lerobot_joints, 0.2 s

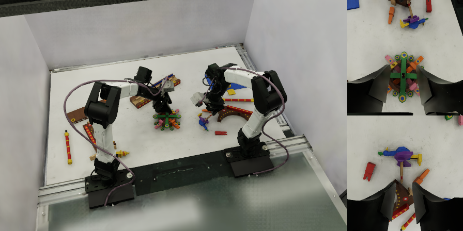R joints 17 81 53 -57 -23 -89, 221 -203 85, -4 39 -92, 96 27 7, 32. L joints -34 102 65 -17 53 49, 268 -16 113, -15 -86 -49, -98 18 -1, 50. Camera -595 162 1148, 61 -14 -78, -22 -98 0
{"right_j1.pos": 17.4, "right_j2.pos": 81.4, "right_j3.pos": 52.8, "right_j4.pos": -56.9, "right_j5.pos": -23.0, "right_j6.pos": -88.5, "right_grip.pos": 37, "left_j1.pos": -34.0, "left_j2.pos": 102.3, "left_j3.pos": 65.0, "left_j4.pos": -17.5, "left_j5.pos": 53.2, "left_j6.pos": 49.2, "left_grip.pos": 59}

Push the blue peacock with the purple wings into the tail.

{"right_j1.pos": 17.3, "right_j2.pos": 81.3, "right_j3.pos": 53.0, "right_j4.pos": -58.0, "right_j5.pos": -23.3, "right_j6.pos": -88.8, "right_grip.pos": 38, "left_j1.pos": -34.0, "left_j2.pos": 102.3, "left_j3.pos": 65.0, "left_j4.pos": -17.5, "left_j5.pos": 53.2, "left_j6.pos": 49.2, "left_grip.pos": 59}
